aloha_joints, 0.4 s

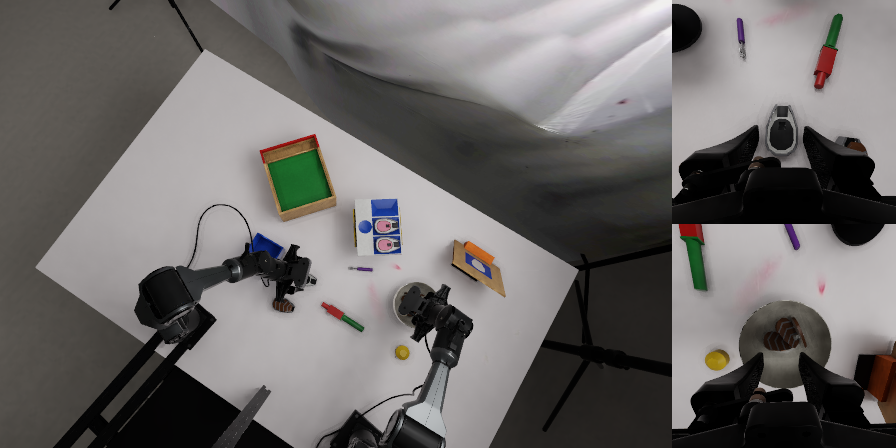R joints 1 112 -79 10 59 -92, 383 -246 85, 1 14 -99, 100 -2 1, 46. L joints -18 109 -43 -68 25 108, 277 85 27, 15 -49 -86, -95 -31 2, 57. Camera 276 -30 1187, 16 10 -98, 54 -84 0
[-0.315, 1.899, -0.755, -1.180, 0.430, 1.887, 0.57, 0.026, 1.948, -1.378, 0.182, 1.023, -1.608, 0.46]

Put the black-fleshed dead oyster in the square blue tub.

[-0.319, 1.902, -0.754, -1.189, 0.425, 1.897, 0.59, 0.027, 1.943, -1.385, 0.171, 1.044, -1.594, 0.46]
